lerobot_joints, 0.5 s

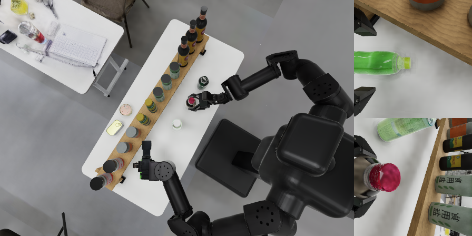R joints -26 -46 71 -102 -52 6 -24, 451 -78 65, 74 45 -49, 52 -85 1, 65. L joints -36 46 -51 -93 -31 67 -72, 490 370 98, 17 14 -98, -84 -51 -21, 88. Camera 397 176 1124, 7 -12 -99, -86 -51 0
{"right_j1.pos": -26.2, "right_j2.pos": -46.1, "right_j3.pos": 71.0, "right_j4.pos": -102.0, "right_j5.pos": -52.4, "right_j6.pos": 6.5, "right_j7.pos": -24.2, "right_grip.pos": 61, "left_j1.pos": -35.8, "left_j2.pos": 46.2, "left_j3.pos": -50.6, "left_j4.pos": -93.1, "left_j5.pos": -30.9, "left_j6.pos": 67.1, "left_j7.pos": -72.3, "left_grip.pos": 83}

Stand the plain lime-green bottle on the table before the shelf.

{"right_j1.pos": -26.1, "right_j2.pos": -46.2, "right_j3.pos": 71.1, "right_j4.pos": -102.3, "right_j5.pos": -52.4, "right_j6.pos": 6.5, "right_j7.pos": -24.7, "right_grip.pos": 85, "left_j1.pos": -33.2, "left_j2.pos": 43.5, "left_j3.pos": -48.8, "left_j4.pos": -87.3, "left_j5.pos": -28.8, "left_j6.pos": 62.7, "left_j7.pos": -66.7, "left_grip.pos": 83}
